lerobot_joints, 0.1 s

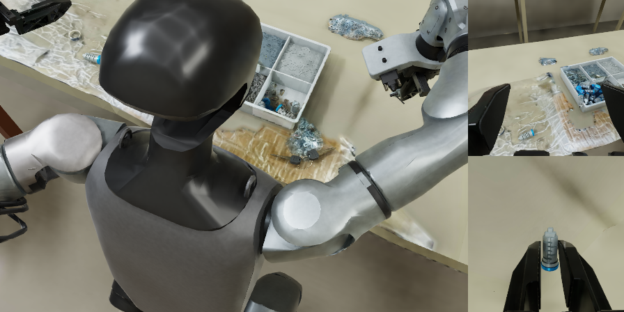R joints -120 -60 122 36 36 -30 77, 328 -193 54, -4 7 -100, 85 53 0, 13. L joints 66 51 116 -23 -98 50 -48, 152 286 230, 90 -33 -27, -34 -94 3, 82. Camera -162 -136 680, 40 19 -90, 42 -91 -1
{"right_j1.pos": -120.2, "right_j2.pos": -60.3, "right_j3.pos": 121.5, "right_j4.pos": 36.1, "right_j5.pos": 36.4, "right_j6.pos": -29.7, "right_j7.pos": 77.5, "right_grip.pos": 16, "left_j1.pos": 65.6, "left_j2.pos": 51.3, "left_j3.pos": 115.7, "left_j4.pos": -22.8, "left_j5.pos": -98.4, "left_j6.pos": 50.1, "left_j7.pos": -47.7, "left_grip.pos": 100}

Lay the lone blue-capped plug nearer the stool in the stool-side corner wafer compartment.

{"right_j1.pos": -126.2, "right_j2.pos": -57.3, "right_j3.pos": 121.7, "right_j4.pos": 26.9, "right_j5.pos": 40.4, "right_j6.pos": -12.6, "right_j7.pos": 77.4, "right_grip.pos": 0, "left_j1.pos": 65.6, "left_j2.pos": 51.3, "left_j3.pos": 115.7, "left_j4.pos": -22.8, "left_j5.pos": -98.4, "left_j6.pos": 50.1, "left_j7.pos": -47.7, "left_grip.pos": 100}
